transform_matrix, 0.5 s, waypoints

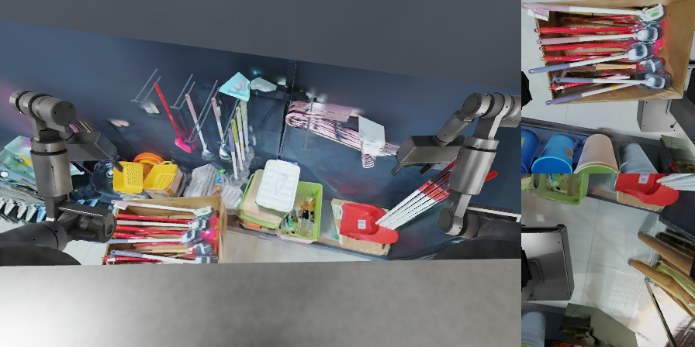R 462 -536 1205, -4 -1 -100, 0 -100 1, 96. L 478 532 1220, 0 -1 -100, 1 -100 1, 96. Base. Camera 64 -2 1895, 50 -1 -87, -1 -100 0
right matrix: 0.999 0.001 -0.044 0.462 0.001 -1.000 -0.011 -0.536 -0.044 0.011 -0.999 1.205; gripper: 0.096
left matrix: 1.000 0.010 0.000 0.478 0.010 -1.000 -0.012 0.532 0.000 0.012 -1.000 1.220; gripper: 0.096
base: 0.000 0.000 0.000

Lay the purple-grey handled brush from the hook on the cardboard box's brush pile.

right matrix: 0.999 0.002 -0.044 0.462 0.001 -1.000 -0.011 -0.536 -0.044 0.011 -0.999 1.205; gripper: 0.095
left matrix: 1.000 0.010 0.001 0.478 0.010 -1.000 -0.013 0.532 0.000 0.013 -1.000 1.220
base: 0.023 -0.007 -0.036
